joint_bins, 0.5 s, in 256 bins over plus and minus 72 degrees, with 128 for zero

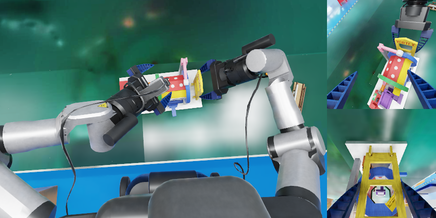R joints -40 -34 16 -68 -75 85 7, 413 -135 125, -2 56 -83, -100 -5 -1, 84. L joints -68 69 -76 -133 27 44 50, 397 22 278, 54 -56 -63, -82 -50 -27, 102. Camera 184 21 1071, 15 -1 -99, -6 -100 0

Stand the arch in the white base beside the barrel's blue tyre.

127 129 128 130 128 127 127 106 128 128 128 128 128 128 128 255
